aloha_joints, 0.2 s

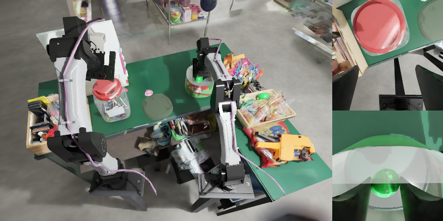R joints 8 149 142 -56 4 7, 572 -152 59, 46 0 -89, 1 -100 0, 42. L joints 10 86 110 -79 5 11, 311 279 322, 58 3 -82, -2 -100 -4, 86. Camera -169 15 834, 55 2 -84, 2 -100 -1
[0.181, 1.509, 1.924, -1.375, 0.079, 0.188, 0.99, 0.147, 2.601, 2.485, -0.977, 0.072, 0.123, 0.48]

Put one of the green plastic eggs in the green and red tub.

[0.181, 1.509, 1.924, -1.375, 0.079, 0.188, 1.00, 0.139, 2.608, 2.493, -0.974, 0.059, 0.119, 0.00]
